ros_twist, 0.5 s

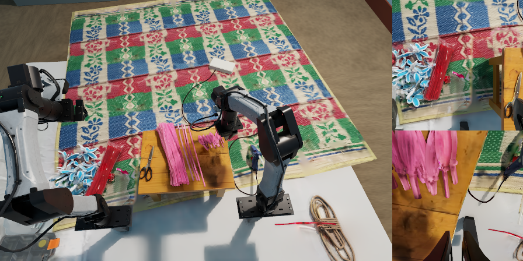R 280 -194 339, -12 -2 -99, 23 -97 0, 12. L 279 355 573, 46 0 -89, 1 -100 0, 98. Camera -174 -44 1186, 51 -2 -86, -7 -100 -1

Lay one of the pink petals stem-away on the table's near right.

right_twist: {linear: {x: 0.000, y: 0.013, z: -0.031}, angular: {x: -0.01, y: 0.06, z: 0.02}}
right_gripper: {position: 0.012}
left_twist: {linear: {x: 0.000, y: 0.000, z: 0.000}, angular: {x: 0.00, y: 0.00, z: 0.00}}
left_gripper: {position: 0.098}
